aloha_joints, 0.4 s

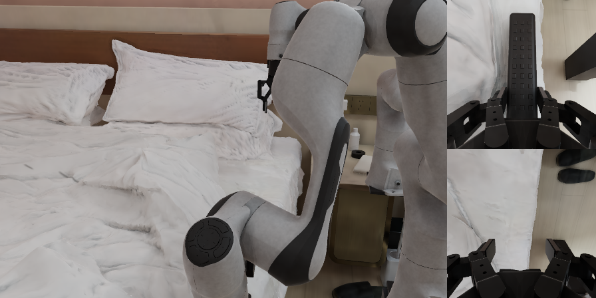R joints 7 -29 5 -150 15 123 45, 375 -219 329, 1 18 -98, -100 -6 -2, 66. L joints 23 18 14 -135 -34 129 108, 376 541 98, -1 -46 -89, -100 -2 1, 39. Camera 238 1247 734, 20 -92 -34, -98 -21 0
[0.398, 0.311, 0.245, -2.359, -0.593, 2.259, 1.889, 0.46, 0.126, -0.501, 0.082, -2.614, 0.257, 2.143, 0.787, 0.78]

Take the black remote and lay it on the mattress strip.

[0.402, 0.334, 0.239, -2.352, -0.608, 2.272, 1.905, 0.00, 0.126, -0.501, 0.082, -2.614, 0.257, 2.143, 0.787, 0.78]
